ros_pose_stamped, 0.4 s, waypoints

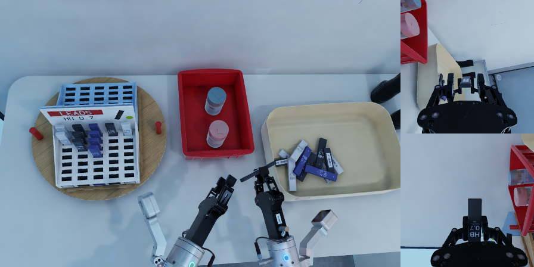R 469 -3 177, 97 21 13, 10 14 -98, 19. L 445 82 192, 85 -53 -4, -12 -26 96, 35. Camera 300 203 868, 35 -10 -93, -3 -99 10
right_pose: {position: {x: 0.4693, y: -0.0032, z: 0.1766}, orientation: {x: -0.488, y: 0.444, z: -0.437, w: 0.612}}
right_gripper: {position: 0.0193}
left_pose: {position: {x: 0.4452, y: 0.0821, z: 0.1924}, orientation: {x: 0.674, y: 0.256, z: 0.419, w: 0.552}}
left_gripper: {position: 0.0348}

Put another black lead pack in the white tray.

right_pose: {position: {x: 0.4675, y: 0.0028, z: 0.1766}, orientation: {x: -0.466, y: 0.448, z: -0.439, w: 0.625}}
right_gripper: {position: 0.0069}
left_pose: {position: {x: 0.4429, y: 0.0762, z: 0.1884}, orientation: {x: 0.663, y: 0.266, z: 0.418, w: 0.562}}
left_gripper: {position: 0.0360}
